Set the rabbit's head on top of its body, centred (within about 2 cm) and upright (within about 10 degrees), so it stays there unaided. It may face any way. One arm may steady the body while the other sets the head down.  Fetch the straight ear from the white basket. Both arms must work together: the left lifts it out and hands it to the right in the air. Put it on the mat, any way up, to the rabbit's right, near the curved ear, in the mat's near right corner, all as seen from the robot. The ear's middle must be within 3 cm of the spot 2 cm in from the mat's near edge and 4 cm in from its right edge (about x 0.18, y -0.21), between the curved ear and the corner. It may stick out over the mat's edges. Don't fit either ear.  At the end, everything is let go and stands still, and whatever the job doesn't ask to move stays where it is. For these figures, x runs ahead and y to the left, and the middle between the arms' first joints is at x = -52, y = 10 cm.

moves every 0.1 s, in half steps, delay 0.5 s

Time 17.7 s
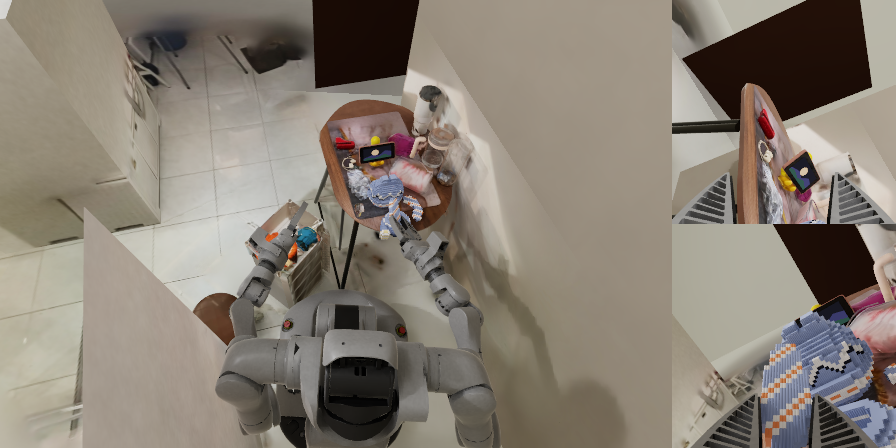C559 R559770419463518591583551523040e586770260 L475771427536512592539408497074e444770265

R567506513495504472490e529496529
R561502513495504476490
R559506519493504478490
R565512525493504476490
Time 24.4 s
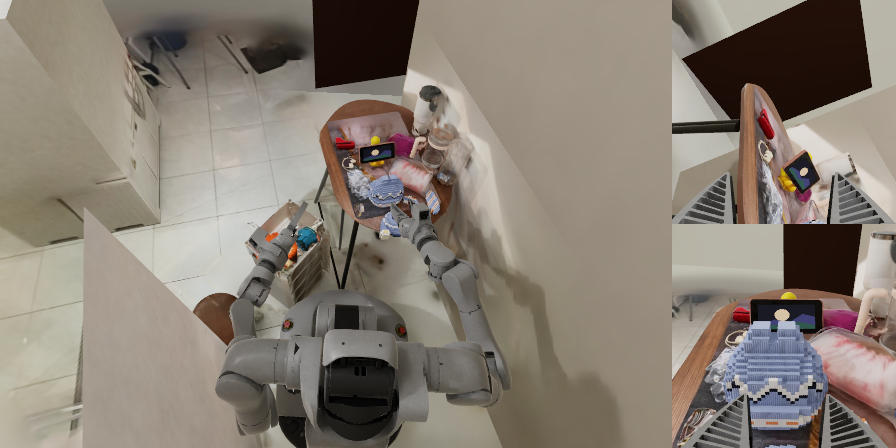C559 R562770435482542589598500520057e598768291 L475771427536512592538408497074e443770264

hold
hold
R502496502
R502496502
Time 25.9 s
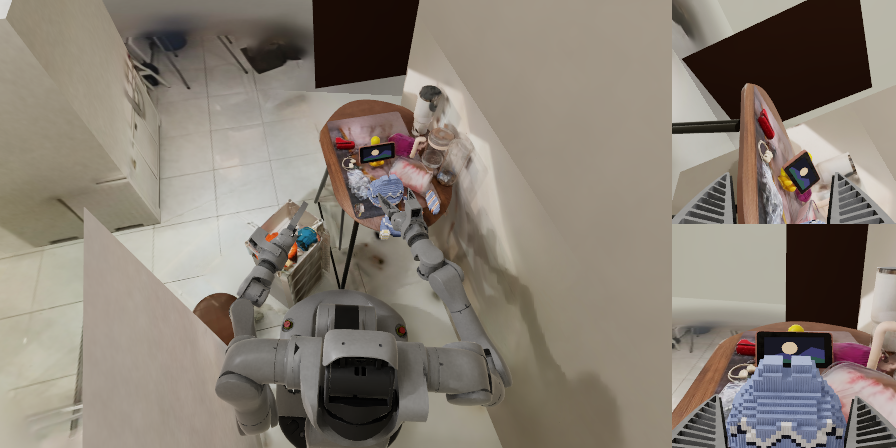C559 R556767445480526594598500520099e598768290 L475771427536512592538408497074e443770264

R497500516
R497502516
R497502516
R497500514
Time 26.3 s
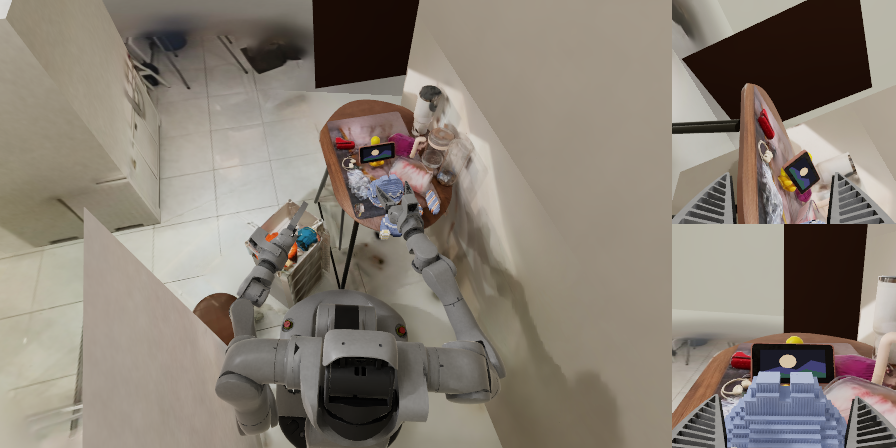C559 R554767454481522596598500519099e596769294 L475771427536512592538408497074e443770264

R497500512
R499502512
R498502510
R498500510
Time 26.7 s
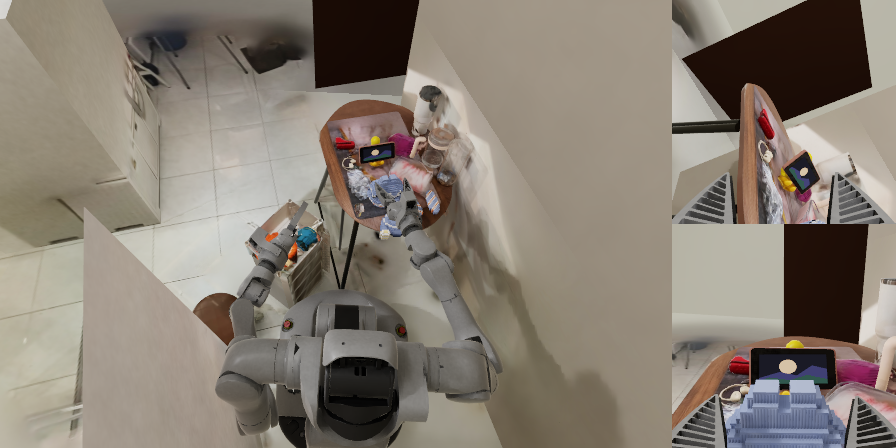C559 R554768457481521596598500519099e594769297 L475771427536512592538408497074e443770264

R498500506
hold
hold
hold
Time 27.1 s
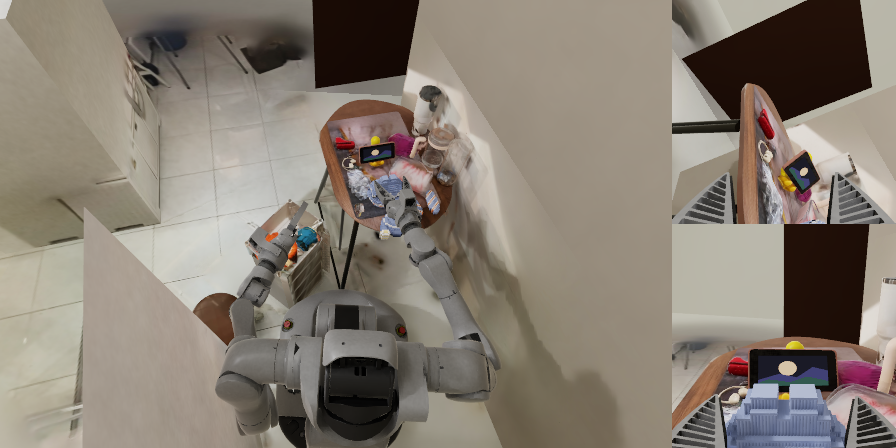C559 R553768460481521596598500519099e593768299 L475771427536512592538408497074e443770264

R498500500500500500460
R500500500500500500460
R500500500500500500460
R502500500500500500460
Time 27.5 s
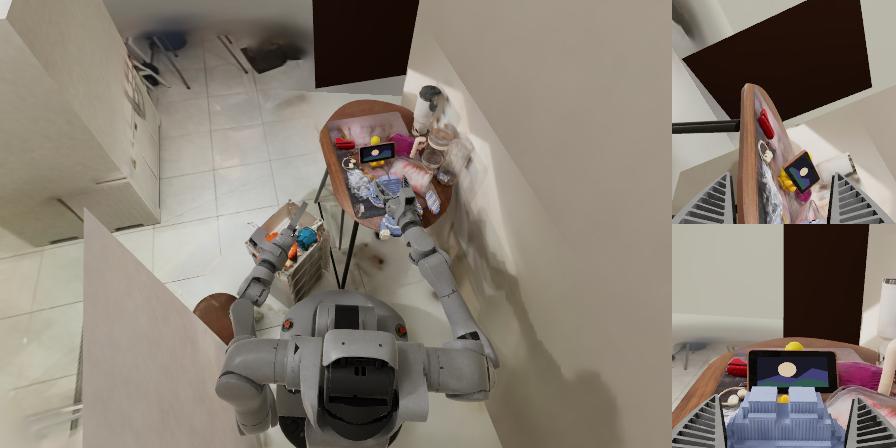C559 R553768460481521596598500519099e593768300 L475771427536512592538408497074e443770264

R502500500500500500460
R500500500500500500460
hold
hold
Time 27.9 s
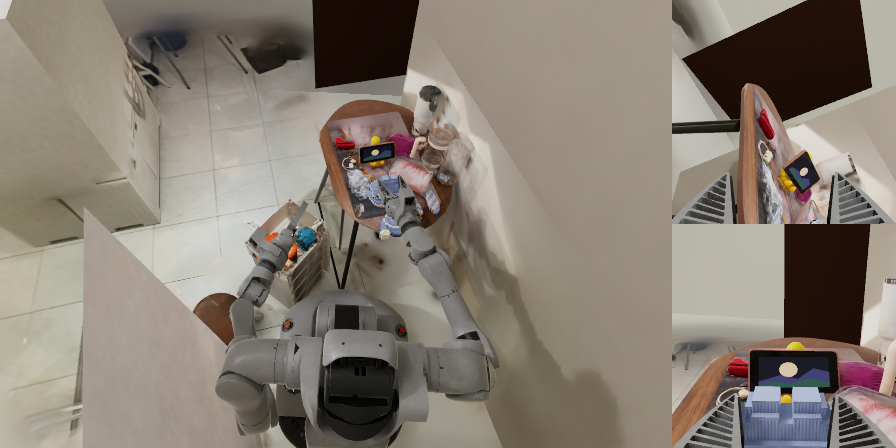C559 R553768460481521596598500520071e593768300 L475771427536512592538408497074e443770264

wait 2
R500474498
R500450498
R507418480
R512404461502504500490
R515438443502506500490
R515486431500506500490
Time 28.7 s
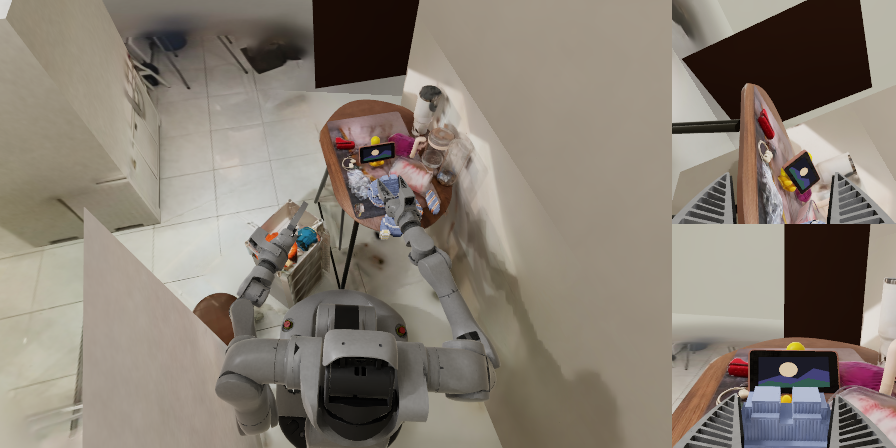C559 R553768460481521596598500520071e593768300 L475771427536512592538408497074e443770264

R519510425496506500490
R512512447e492510454
R510512453498504500490e490510452
R514510451500506500490
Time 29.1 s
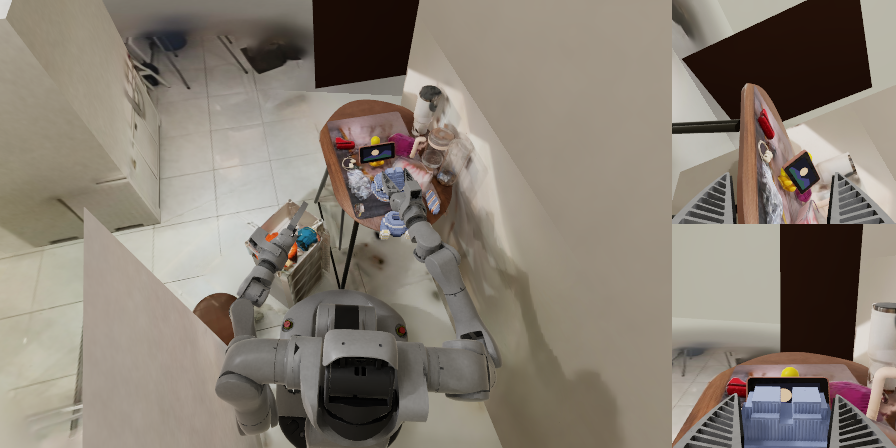C559 R556752456483520597598500517071e594767301 L475771427536512592538408497074e443770264

R516510451500506500490
R514506459
R513504467500504500490
R507504480
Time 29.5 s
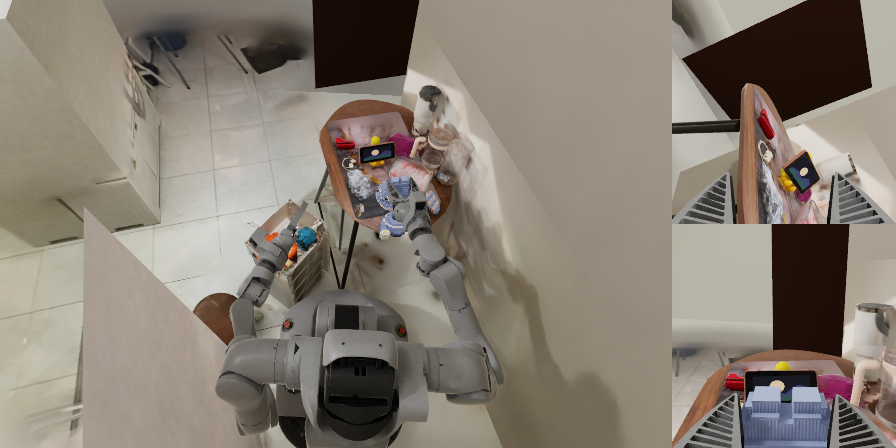C559 R559751444486520597599500514071e595769292 L475771427536512592538408497074e443770264

R504510490
R506512496
R502516496
R500516496
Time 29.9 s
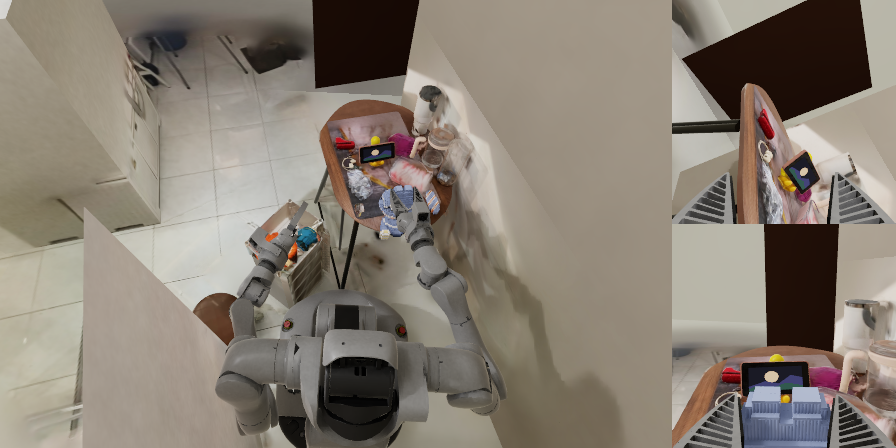C559 R561752436489520597599500511071e594770283 L475771427536512592538408497074e443770264

R500514496
R500514498
R500514496
R500512496
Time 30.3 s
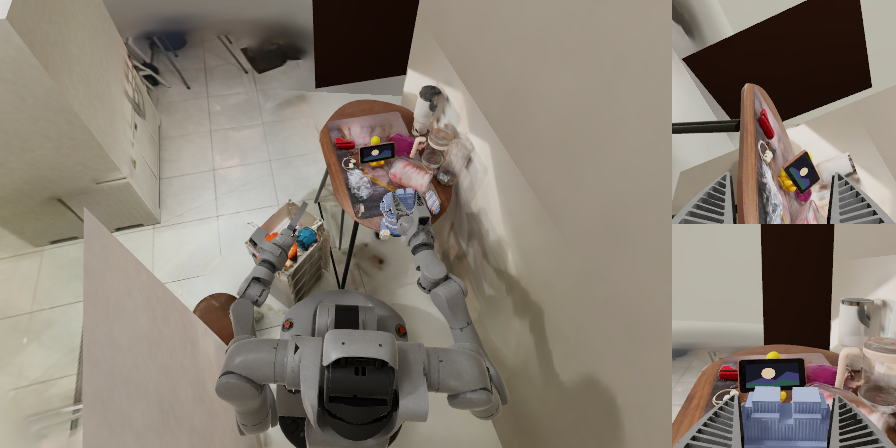C559 R562754434490520598600500510071e595770279 L475771427536512592538408497074e443770264

R500508498
R498504498
hold
hold
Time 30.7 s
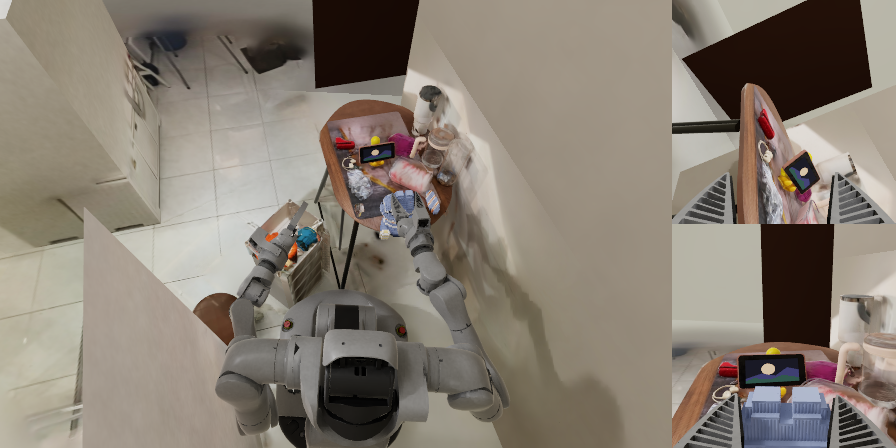C559 R562756434490520597600500510071e595770278 L475771427536512592538408497074e443770264

hold
hold
hold
hold
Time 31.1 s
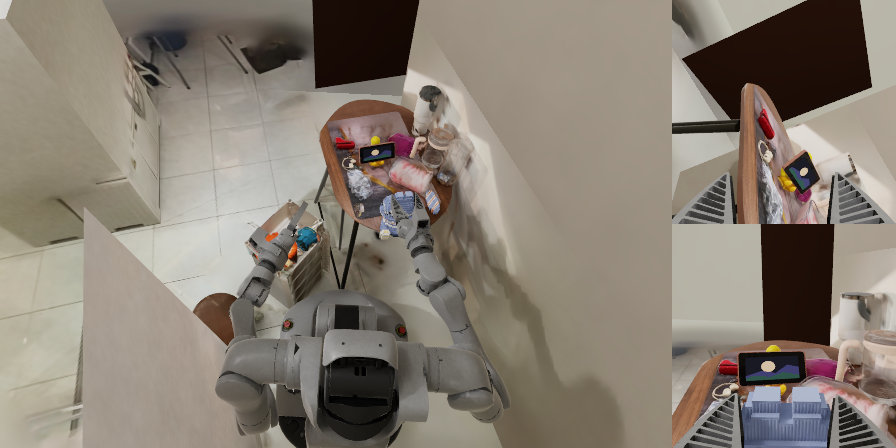C559 R562757433490520597600500510071e595770277 L475771427536512592538408497074e443770264

hold
R500500500500502500530
R500500500500502500530
R500500500500500500526
R500500502498500500506
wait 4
